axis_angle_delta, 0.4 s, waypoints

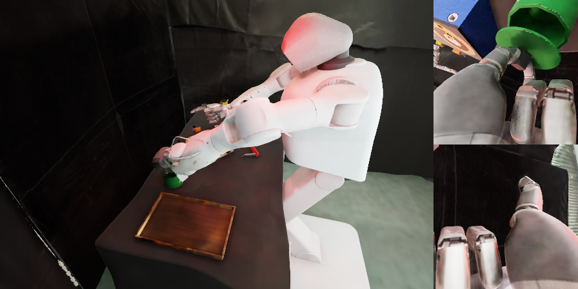R 580 -84 181, 44 90 6, -81 37 45, 95, tips -59 -44 198, -61 -158 197, -24 -78 95, -3 -79 90, 15 -86 80. L 593 246 107, 10 -49 -87, 98 19 0, 14, tips -43 84 192, -44 107 193, -26 77 97, -6 79 92, 12 85 81. Camera 159 968 784, 24 -78 -58, -95 -30 0

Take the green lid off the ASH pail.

left position: -5.6 1.0 0.1; rotation: -0.09 0.22 -0.97 2.8; gripper: 0.0; thumb: 0.0 0.0 0.0; index: 0.0 0.0 0.0
